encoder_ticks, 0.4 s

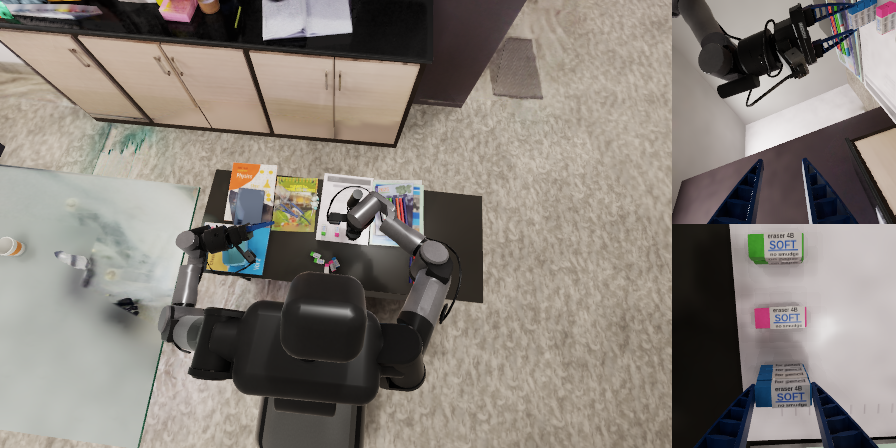R joints -68 -40 68 -76 -76 71 -128, 420 -87 56, 0 15 -99, 100 -2 0, 43. L joints -4 41 4 -79 136 77 -56, 368 208 219, 37 -93 1, 36 13 -92, 29. Camera 63 -47 1266, 30 2 -95, 10 -100 1
1269,1598,2822,1182,1183,2854,594,43,2003,2513,2090,1149,3591,2924,1413,29

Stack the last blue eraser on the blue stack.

1260,1593,2817,1175,1173,2868,595,54,2003,2513,2090,1149,3591,2924,1413,30
